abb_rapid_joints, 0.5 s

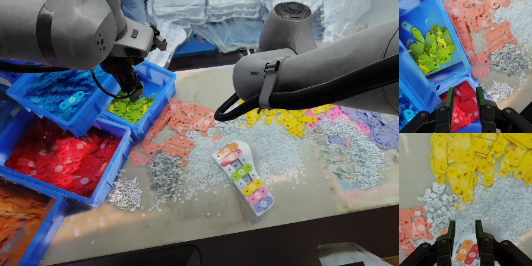R joints 14 14 -7 -127 4 141 47, 546 -237 118, 1 2 -100, -66 -75 -2, 35. L joints -10 11 -9 -111 2 121 41, 567 116 240, 0 1 -100, -86 -51 -1, 36. Camera 154 -2 790, 44 -7 -90, -16 -99 0
T_ROB_R: MoveAbsJ [13.7,13.6,-7.0,-127.3,4.0,141.1,47.3], vmax, fine, tool0;
T_ROB_R: g_MoveTo 34.7;
T_ROB_L: MoveAbsJ [-9.9,10.8,-9.2,-110.7,2.3,121.4,41.1], vmax, fine, tool0;
T_ROB_L: g_MoveTo 36.4;

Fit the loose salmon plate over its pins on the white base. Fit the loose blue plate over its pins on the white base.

T_ROB_R: MoveAbsJ [17.7,18.8,-5.5,-121.8,2.3,140.4,54.0], vmax, fine, tool0;
T_ROB_R: g_MoveTo 35.4;
T_ROB_L: MoveAbsJ [-5.4,8.7,-5.6,-107.1,0.6,115.4,48.5], vmax, fine, tool0;
T_ROB_L: g_MoveTo 35.8;
